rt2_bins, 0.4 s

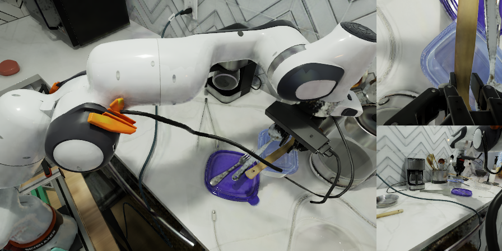R 682 -306 124, -1 0 -100, 3 100 0, 23. Camera 237 -420 654, 38 51 -77, 80 -60 0

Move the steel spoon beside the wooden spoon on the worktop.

0 128 128 128 128 128 128 254
